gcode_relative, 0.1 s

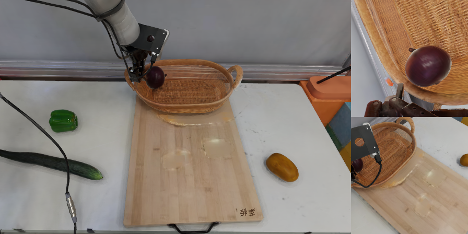R 690 138 150, 50 1 -87, -87 -1 -50, 92. Camera 97 -188 629, 63 24 -74, 36 -93 1

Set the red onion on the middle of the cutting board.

G91 G1 X6.7 Y-1.3 Z-7.5 A0.0 B0.0 C0.0 S91.8
